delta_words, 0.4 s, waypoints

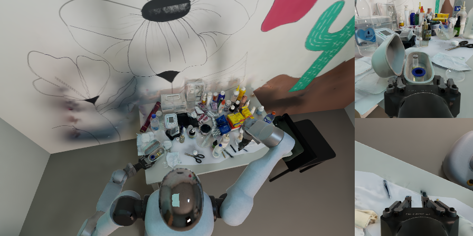R 477 1296 537, -1 99 -11, -82 -7 -56, 22. L -161 1386 508, 69 37 62, 67 0 -74, 61. Camera 1410, 1 85 53, 100 -1 0

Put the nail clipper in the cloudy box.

R right 77 down 60 away 41 tipaway 2 ccw 19 tipright 3 close 1 L tipaway 0 close 15
